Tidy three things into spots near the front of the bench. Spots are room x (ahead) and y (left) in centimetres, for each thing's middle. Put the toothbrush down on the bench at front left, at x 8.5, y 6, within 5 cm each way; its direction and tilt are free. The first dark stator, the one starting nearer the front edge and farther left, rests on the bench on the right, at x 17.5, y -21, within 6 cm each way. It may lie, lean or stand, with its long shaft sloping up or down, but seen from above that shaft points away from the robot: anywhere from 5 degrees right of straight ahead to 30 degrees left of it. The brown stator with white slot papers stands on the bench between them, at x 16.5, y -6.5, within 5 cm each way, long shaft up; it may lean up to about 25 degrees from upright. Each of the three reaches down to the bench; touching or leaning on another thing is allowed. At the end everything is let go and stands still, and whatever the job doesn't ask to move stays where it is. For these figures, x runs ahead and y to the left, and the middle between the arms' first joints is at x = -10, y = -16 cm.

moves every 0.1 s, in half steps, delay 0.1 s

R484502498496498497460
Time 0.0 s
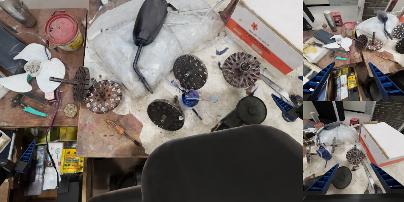C578 R602669298457559569584499554101e606639192 L399671259517561577598498480101e433644164

R468504496492494497460
R435508489483486492464
R413512484475482489483e547460512
R382512480472476486494e568450535
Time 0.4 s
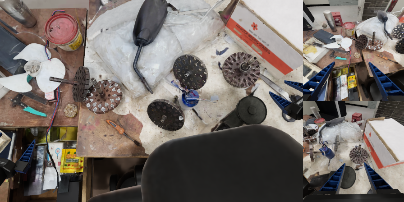C578 R591670297456568559581501559053e611636196 L399671259517561577598498480101e433644164

R368516476466472483500
R358514475466468483500
R360512479468466486500
R360512479467466488500e563432710
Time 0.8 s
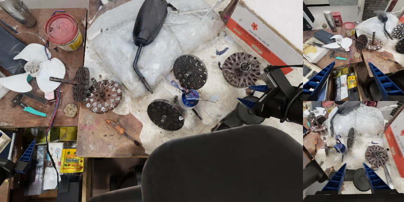C578 R567674292455582535571510569052e622629211 L399671259517561577598498480101e433644164

R361510482468466486500e527424738
R370514479468466484500
R363512484466466485500e404520717
R362508488467466490500e380530690
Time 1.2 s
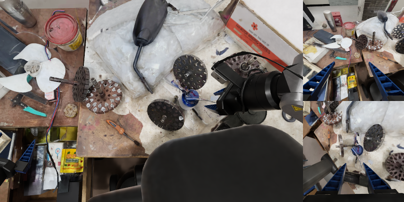C578 R543677288458591506559522578052e624622250 L399671259517561577598498480101e433644164

R366506488469468490500e365526664
R400502493479476491500e394508611
R438498496488486496500
R476500499494494497500
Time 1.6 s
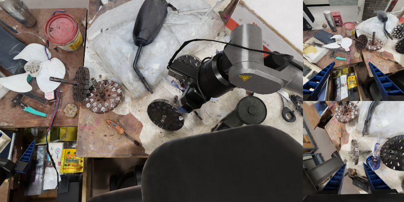C578 R521678285464592482546534582052e605626276 L399671259517561577598498480101e433644164

R490500499
Re502492502
Re504492501
hold
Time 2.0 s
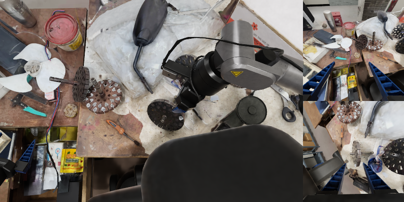C578 R519678285465591480545535582052e602626279 L399671259517561577598498480101e433644164

hold
hold
R498508500
R494516501500502502500
R486534500500504502500e504492503
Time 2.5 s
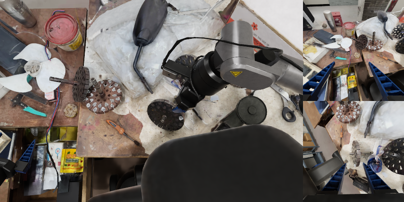C578 R519679286465591480546535582052e602626279 L399671259517561577598498480101e433644164

R482546496498504502500e499492504
R485554494
R481556491
R482548485
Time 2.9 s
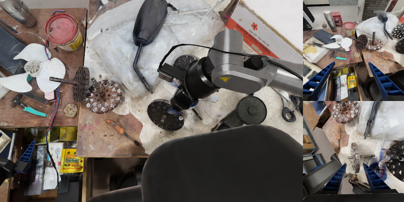C578 R515688285463591481547536581052e601626279 L399671259517561577598498480101e433644164

R486538486e493496507
R489524490e498484512
R498514498
R500506500
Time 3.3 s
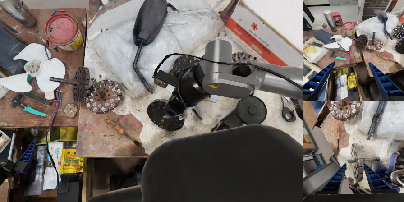C578 R512695283463591480547537581052e599627280 L399671259517561577598498480101e433644164

hold
hold
hold
R497498496500502500460
R493496489500502500460
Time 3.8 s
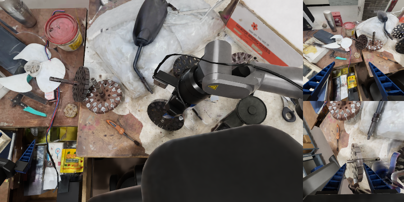C578 R513695283464591481548536580039e599627280 L399671259517561577598498480101e433644164

R490494485500498502461
R488492480498498502480e497486510
R495496489498500500484e499486510
R502500498500498498486
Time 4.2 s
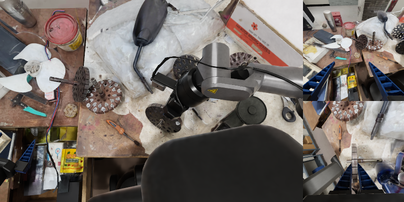C578 R511694281463591480547537580014e599626280 L399671259517561577598498480101e433644164

R502500500500498500486
R502500500500500500486
hold
hold
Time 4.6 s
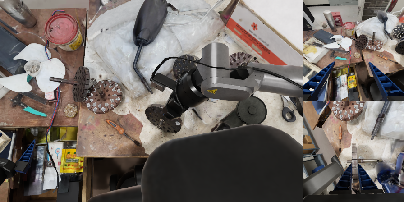C578 R511694281463591480547537580014e599626281 L399671259517561577598498480101e433644164

R500496500500498500490
R498492500
R492486499500490500490
R486480498498484502490
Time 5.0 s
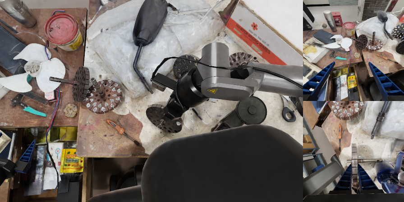C578 R511694280464591479546537581014e598625282 L399671259517561577598498480101e433644164

R480478499495474505490e474478527
R480480499495468505490e470474528
R486486502495462505490
R488492498493458505490
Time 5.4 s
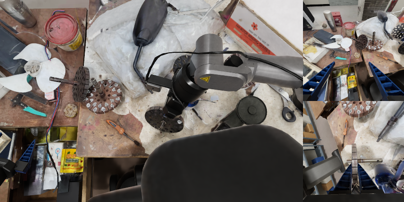C578 R510691280470589467524541588014e592622286 L399671259517561577598498480101e433644164

R490496497492458503490
R488496496492456503490e444480529
R488496496492456503490e437474530
R490498501492456501490
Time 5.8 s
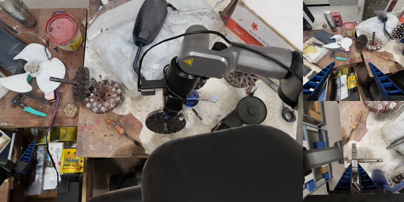C578 R510692278482587453495546588014e582621290 L399671259517561577598498480101e433644164

R492500501492458499490
R488500496492460499490
R488502498494470499490e440478514
R490506501494478499490e448474511
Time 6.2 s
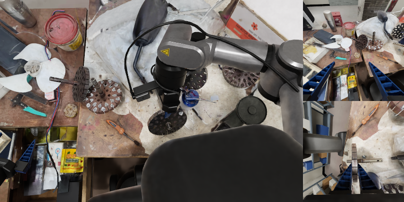C578 R510694278497584446472551581014e570619293 L399671259517561577598498480101e433644164

R493510509498486500490
R493510507500494500490
R492504501
R494504499e487476506
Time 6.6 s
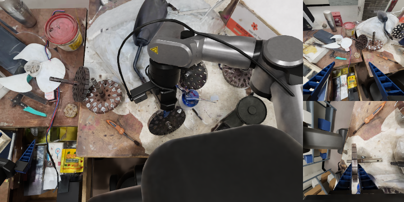C578 R509696280501584445467552579014e565617294 L399671259517561577598498480101e433644164

R494504499e489476507
R500504502
R502504502
R500504502
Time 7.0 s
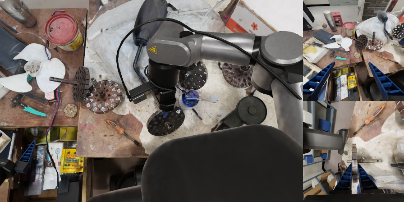C578 R509696279500583445467552578014e564615295 L399671259517561577598498480101e433644164

R500504502
R500504502
R502504502
R502504502
R500504502500498500528 L508504501497504506460
R500504502500498500528 L516508504496510512460
R500498502500500500523 L533516506491522521460e485468476
R500494502500500500505e493470507 L545524508488528529474e476454471
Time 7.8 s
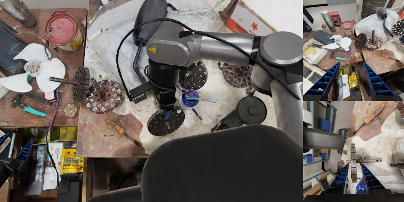C578 R509696279501583445466552578041e563613295 L402673260517564575596506473057e432642163

R498478514e489456511 L564534504481540536486
R502466531 L574536508481546540500
R509450538502502502500 L577534510481552540500
R519438539501504504500 L579536513481554538500e431458519
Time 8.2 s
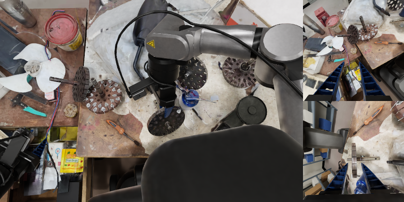C578 R510690283501583444466552578042e565606296 L415680261518578559579525443043e424635163

R543434538505506509500e560436506 L577534512481556536500e413450535
R563436531506506513500e587428499 L580538507480558532500
R597444527506510513500 L577538510480560528500
R610450521506512517500 L577536514480562526500e408470613
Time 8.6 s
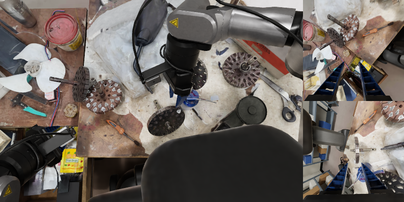C578 R519679289493584447466548581042e577597296 L428687263518589542548530417043e411630171

R618456520508514519500 L577536516483564524500e416468634
R617458518508514519500 L573536514481566522500
R621460518508516519500 L571538515480564517500
R620460520508516519500 L570538521482564516500
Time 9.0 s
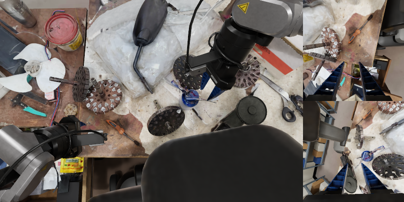C578 R546669293475585453467538587042e606588283 L445696265517597517496518402043e399629200

R621464518508516519500 L572540524483564510500e513520641
R617466518506514517500 L571540526481566506500e519500642
R601472515504514513500 L555534524483558506500
R581478515504512513500 L548530520487548504500
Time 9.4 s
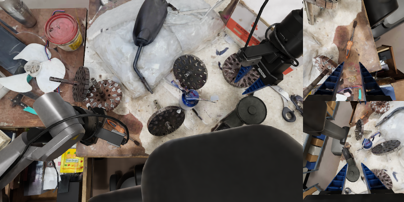C578 R567663296463583459470531590042e619584270 L457703269516599499458506410043e401633223

R551486509503508508500 L534522515490532501500
R531492506501506504500 L523514509492522501500
R512494502 L509506505496510499500e504482529
R506498503 L504502503e496484514
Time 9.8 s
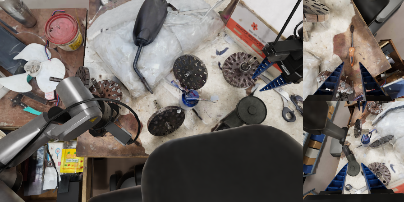C578 R576661297456582463473528592042e623582264 L464707271514598489438500421043e406633236

L496500501
hold
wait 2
L500510500
L500518500
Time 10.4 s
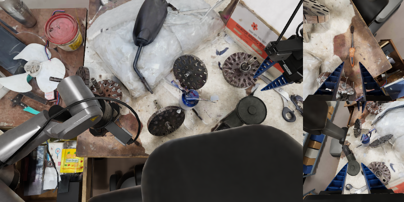C578 R577660297456582463473528592042e623582264 L463708271514598489439500421043e406632237

L501536496502502502500
L503548492e503494510
L506550489e500488516
L499542496
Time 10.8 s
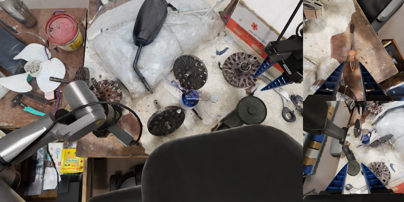C578 R577660297456582463473528592042e623582264 L464715271514599490438501421043e407632238

L500528498
L504516499
L502510498e498484516
L502506498e498478518
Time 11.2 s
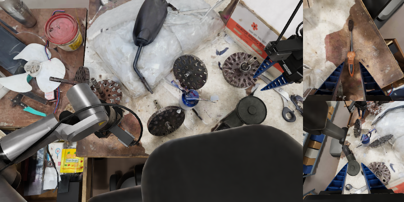C578 R577660298456582463473528592042e623582264 L464720270513599490438500421043e407632239

L496502499
hold
hold
hold
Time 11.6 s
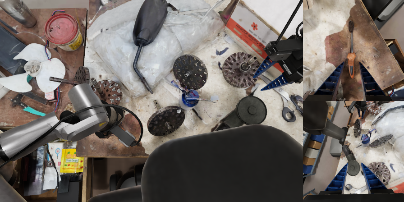C578 R577660298456582463473528592042e623582264 L465720270513599490438500421043e407630241

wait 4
L496502499500500500460
L496502499500500500460
L498498500500500500471
L500498498500500500481
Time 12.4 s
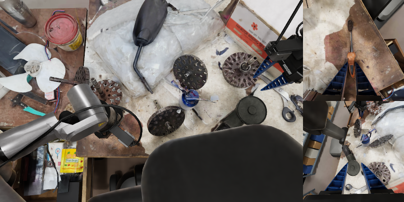C578 R577660298456582463473528592042e623582264 L464720270513599490438500421020e406629241

L500498498500500500481
L500500500500500500481
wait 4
L498494498
L497488496
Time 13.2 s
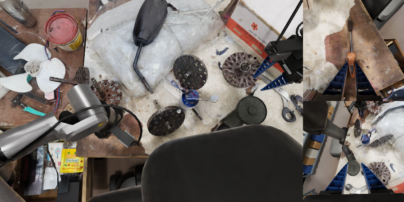C578 R577660298456582463473528592042e623582264 L464719270513599490438500421020e406628240

L480482485
L464478479e470460484
L441484470e458450468
L426486464
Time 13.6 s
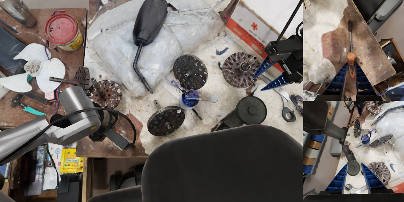C578 R577660298456582463473528592042e623582264 L457716267514599490438501421020e401623236

L428500462
L439512470
L464518481
L481520487
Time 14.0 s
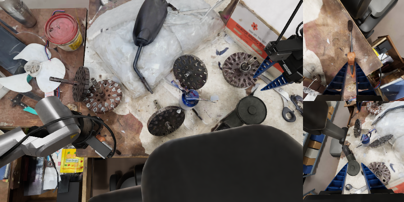C578 R577660298456582463473528592042e623582264 L446717261513599490438501422020e395617229

L497516496
L501510496
L504504499
L502502498
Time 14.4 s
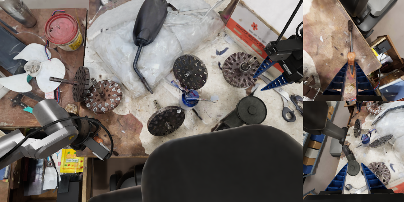C578 R577660298456582463473528592042e623582264 L444719260513599490438500421020e395617228

hold
hold
L502502498500500500531
L502500500500500500531
L500494500500500500525
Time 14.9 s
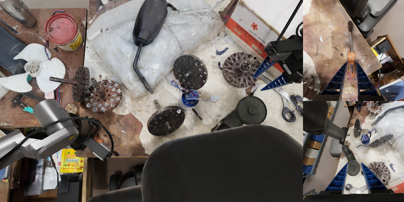C578 R577660298456582463473528592042e623582264 L444719260513599490438500421034e395617228

L500490500500500500506
L501466510499500504500
L502446518499498508500
L513420542500496514500
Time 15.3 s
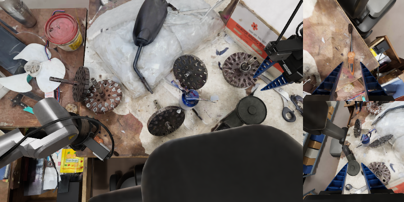C578 R577660298456582463473528592042e623582264 L445715260512599489439498421050e396616230

L519406555501494520500
L535404587503494525500
L539410602502494529500
L540426620504492531500e594434642
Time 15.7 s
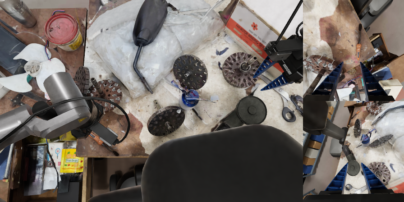C578 R577660298456582463473528592042e623582264 L450696275494599487446486417050e405611247

L533440630504492533500
L522456626504494531500
L517466611504494527500
L508480578503496521500
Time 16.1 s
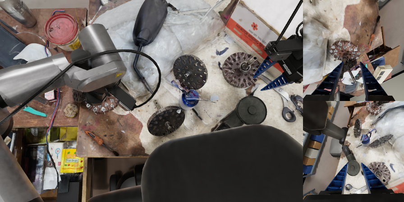C578 R577660298456582463473528592042e623582264 L456688298475596487454477414050e424600268

L505486553502498514500
L499494524501498506500
L499496510
hold
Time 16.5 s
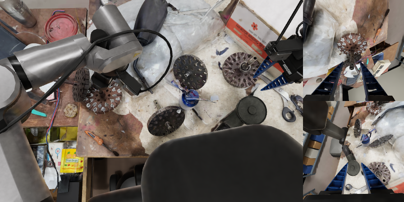C578 R577660298456582463473528592042e623582264 L456686305470595488456475414050e434597273

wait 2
L494506501
L490516501500502500500
L480538497500504502500
L473556494e500504500
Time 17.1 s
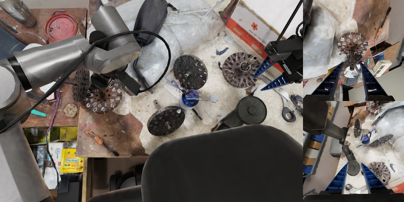C578 R577660298456582463473528592042e623582264 L455688305470595489455476414050e433598273

L473566490498502500500e504506501
L473564492
L479556493
L483552490
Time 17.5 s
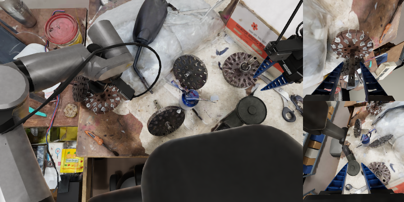C578 R577660298456582463473528592042e623582264 L449702304470595489455475414050e433601273

L491534495
L495520495
L498508498
L500504498
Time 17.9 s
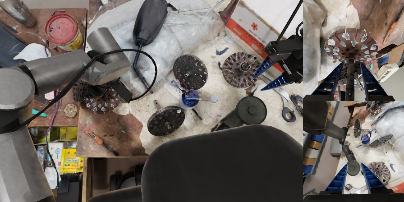C578 R577660298456582463473528592042e623582264 L448706303470595489455475414050e433604272

hold
hold
L502502498500502500460
L502502498500502500460
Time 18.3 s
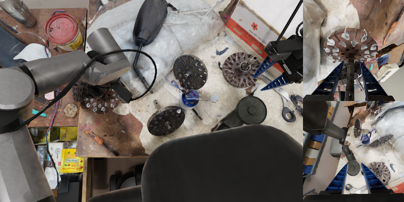C578 R577660298456582463473528592042e623582264 L448707303470595489455475414043e433605272

L500502498500500500464
L500500500500500500484
L500500498500500500485
L500500498500500500485
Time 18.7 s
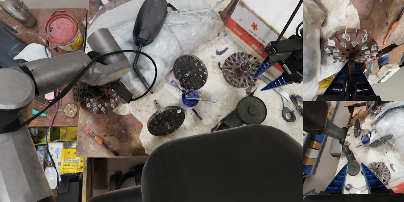C578 R577660298456582463473528592042e623582264 L448707303470595489454476415017e433604272

L500500498500500500485
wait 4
L503498496
L505496495
L512488485
L517482476
L525474465502500498490
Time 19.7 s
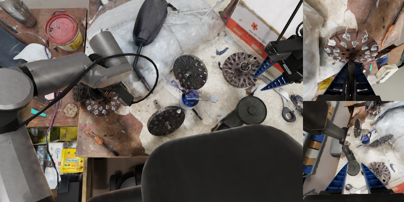C578 R577660298456582463473528592042e623582264 L450706299470595488454475415017e432604272

L525466461506498497490
L533470452507498495490
L535474450505500495490
L539484453505500495490e500478500
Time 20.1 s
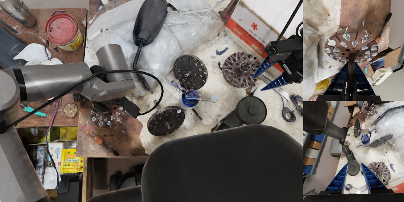C578 R577660298456582463473528592042e623582264 L457702286473596489456477413017e429600271

L540490459507498495490e508482503
L538500469506500497490
L540508473504500497490
L534514484505500495490
